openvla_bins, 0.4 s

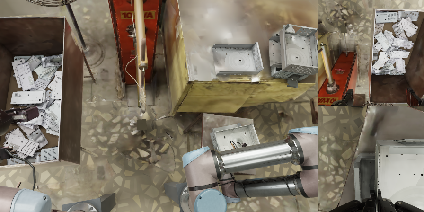R 459 323 1321, 19 24 95, -21 -94 28, 4. L -403 14 618, -16 -19 97, -98 12 -14, 88. Camera 1165, 9 -30 -95

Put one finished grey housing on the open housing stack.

131 115 89 128 128 128 1 128 128 128 128 128 128 255
